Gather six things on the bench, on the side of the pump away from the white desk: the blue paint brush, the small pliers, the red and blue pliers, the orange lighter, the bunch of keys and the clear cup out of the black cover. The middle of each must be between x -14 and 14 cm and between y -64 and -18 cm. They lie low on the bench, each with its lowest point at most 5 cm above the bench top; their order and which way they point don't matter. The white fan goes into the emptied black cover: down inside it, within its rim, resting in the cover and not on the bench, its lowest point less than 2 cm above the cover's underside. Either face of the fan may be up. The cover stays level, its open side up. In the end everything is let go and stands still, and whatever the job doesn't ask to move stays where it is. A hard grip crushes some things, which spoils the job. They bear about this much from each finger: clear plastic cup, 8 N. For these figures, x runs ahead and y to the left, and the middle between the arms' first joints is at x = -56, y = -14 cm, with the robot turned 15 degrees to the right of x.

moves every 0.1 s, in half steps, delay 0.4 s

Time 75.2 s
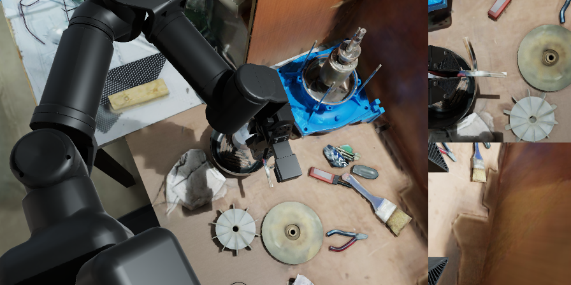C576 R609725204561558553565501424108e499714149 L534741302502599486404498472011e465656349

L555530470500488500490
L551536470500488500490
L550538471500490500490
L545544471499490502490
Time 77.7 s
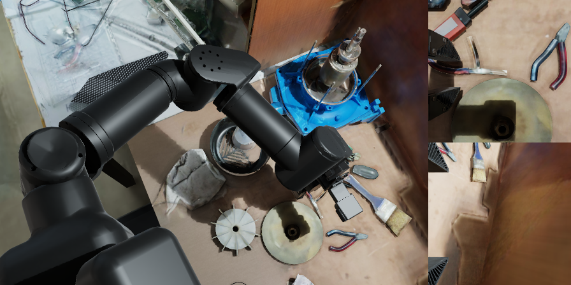C576 R609725204561558553565501424108e499714149 L562761286503599487412496452058e493675325

hold
hold
hold
L479486516498512496500
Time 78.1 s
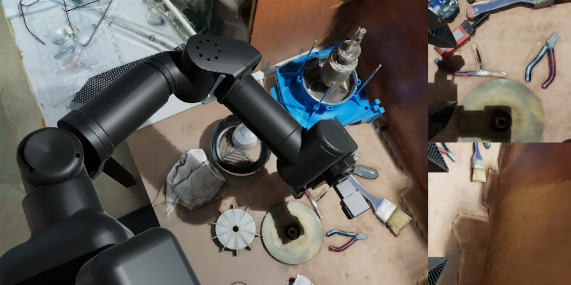C576 R609725204561558553565501424108e499714149 L563758286504599487412497452078e492670328

L458472531494524494500
L447476546494528494500
L447482543495528497500
L443488545498528499500
L446488545501530498500
L443492545505530499500
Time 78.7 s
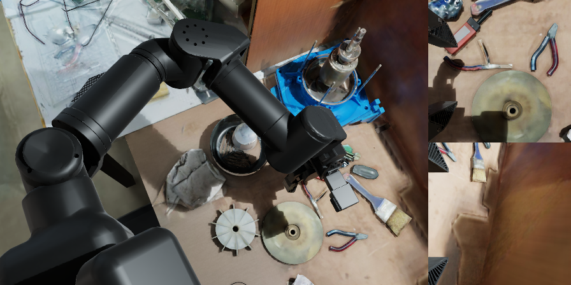C576 R609725204561558553565501424108e499714149 L557753291506598482406499465078e484667336

L445492546507528500500
L444492543509530501500
L445492546513530498500
L445492546517528499500
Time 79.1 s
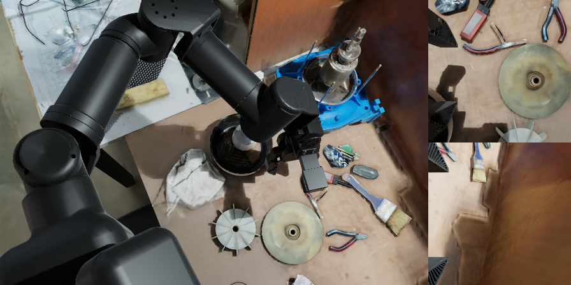C576 R609725204561558553565501424108e499714149 L546751300503598482401501486078e472661345

L446492545517528499500
L467496525510518499500
L471498522510514499500
L469496526514518497500
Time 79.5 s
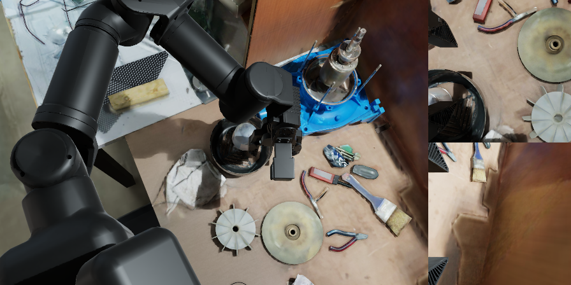C576 R609725204561558553565501424108e499714149 L535749309501600491400502508078e462657350

L468498527514516497500
L477500515507510500500
L481500512505508499500
L484498516508510498500
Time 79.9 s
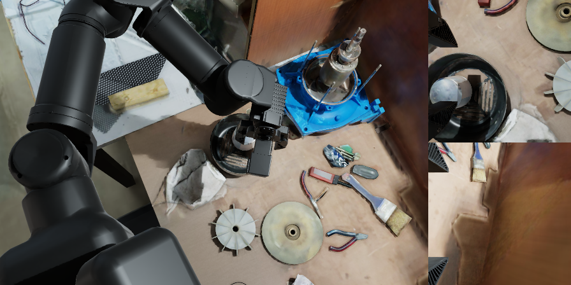C576 R609725204561558553565501424108e499714149 L528748315503600500403503522078e456654352

L481498512508508498500
L485498510507506497500
L485500510505506499500
L487500511505506499500
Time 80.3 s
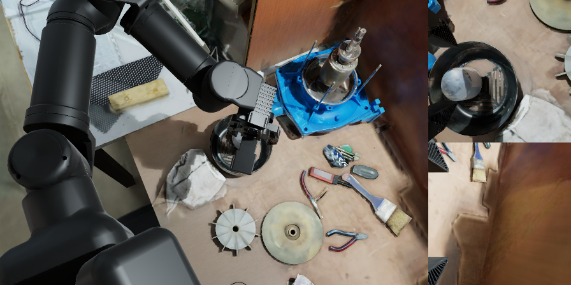C576 R609725204561558553565501424108e499714149 L524748319505600506405503530078e451653353

L487500511505506499500
L489500507504506500500
L493500503
hold
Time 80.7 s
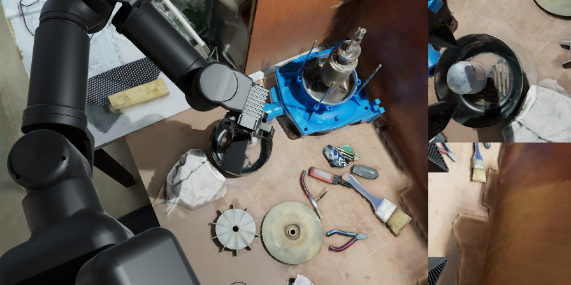C576 R609725204561558553565501424108e499714149 L522747321508599510406504534078e448652353

hold
hold
hold
hold
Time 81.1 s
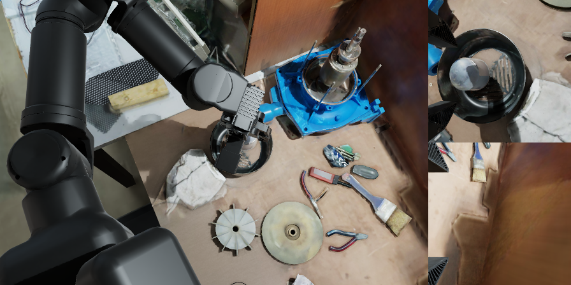C576 R609725204561558553565501424108e499714149 L521747322508599512407503537078e446652353

hold
L501524503500506500500
L503546507500512500500
L500558507499510502500
L501558505
L501554505
L500548504
L501536503
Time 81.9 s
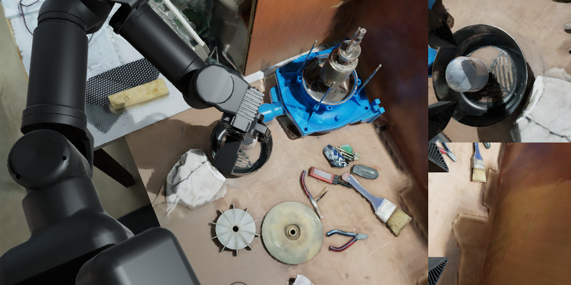C576 R609725204561558553565501424108e499714149 L522754323509599511409504542078e448654353

L501526503
L502514501500502500495
L500506500500502500495
L499502497500500500495
